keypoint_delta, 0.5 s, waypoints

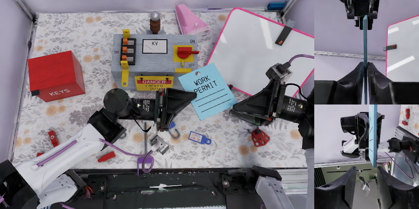R 196 542 168, -94 11 34, 11 99 -2, 33. L 90 562 200, 99 -8 -7, 8 100 -4, 4. Camera 893, 0 95 31, 100 0 0

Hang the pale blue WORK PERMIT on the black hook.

R500500500499496500500504499 L501494500500489498500498496
